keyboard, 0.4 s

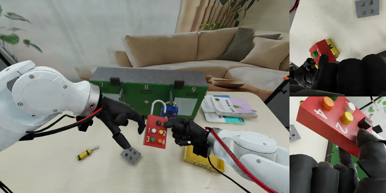R 62 383 248, -88 -34 34, 21 -91 -37, 22, tips -4 -137 189, -3 -165 188, -20 -127 109, -5 -129 101, 11 -124 92. L -53 344 178, 40 68 -62, 32 53 79, 74, tips -50 88 192, -44 174 193, -34 122 110, -15 126 104, -3 128 97. Camera 613, -1 70 71, 100 1 0

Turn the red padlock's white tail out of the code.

R> a2 f9 k3 e2 l6 x22 L> d6 r5 w7 i9 e6 j6 z14 thumb -7 -7 -2 index -6 5 1
